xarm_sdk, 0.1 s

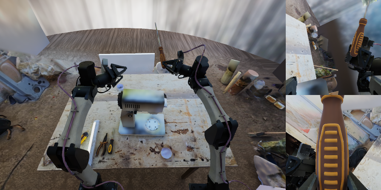R 530 -57 490, 35 93 10, 60 -14 -79, 28. L 458 169 484, 65 -75 -15, -24 -38 89, 75. Camera -86 46 924, 66 2 -75, 2 -100 -1
right.set_servo_cartesian([530.3, -56.9, 489.6, -82.8, -37.3, -24.7])
right.set_gripper_position(263)
left.set_servo_cartesian([457.7, 169.5, 484.4, 99.4, -25.0, 36.7])
left.set_gripper_position(714)

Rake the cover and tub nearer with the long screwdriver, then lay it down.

right.set_servo_cartesian([521.5, -33.3, 496.1, -80.0, -30.0, -24.7])
right.set_gripper_position(0)
left.set_servo_cartesian([487.4, 138.0, 508.5, 88.1, -23.0, 39.9])
left.set_gripper_position(712)
